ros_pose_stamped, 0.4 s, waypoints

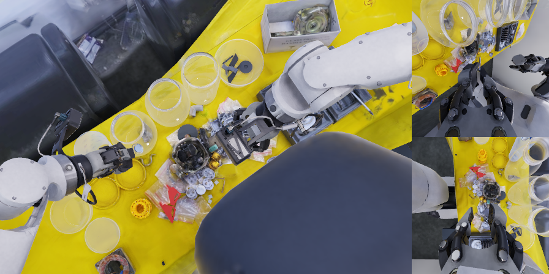R 264 -77 231, 0 63 -77, 100 0 0, 33. L 368 122 231, -3 -66 -75, -8 -74 66, 1. Camera 198 37 979, 15 -10 -98, -55 -84 0
right_pose: {position: {x: 0.2644, y: -0.0766, z: 0.2312}, orientation: {x: -0.666, y: -0.666, z: -0.237, w: 0.239}}
right_gripper: {position: 0.0331}
left_pose: {position: {x: 0.3684, y: 0.1224, z: 0.2305}, orientation: {x: 0.933, y: -0.044, z: -0.001, w: 0.356}}
left_gripper: {position: 0.0009}

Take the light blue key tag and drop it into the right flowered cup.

right_pose: {position: {x: 0.2480, y: -0.0926, z: 0.2330}, orientation: {x: -0.666, y: -0.663, z: -0.241, w: 0.242}}
right_gripper: {position: 0.0333}
left_pose: {position: {x: 0.4012, y: 0.1458, z: 0.2263}, orientation: {x: 0.970, y: -0.095, z: 0.000, w: 0.225}}
left_gripper: {position: 0.0000}
